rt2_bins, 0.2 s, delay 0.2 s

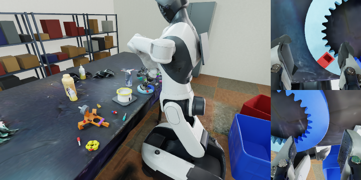R 298 -235 72, 0 1 -100, -10 -100 -1, 62. L 288 -92 64, 50 -5 -86, -10 -100 0, 63. Camera -279 985 684, 46 -75 -47, -85 -53 0

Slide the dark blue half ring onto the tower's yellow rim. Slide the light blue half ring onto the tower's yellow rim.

0 128 128 118 127 127 129 126 133 127 120 128 128 130 124
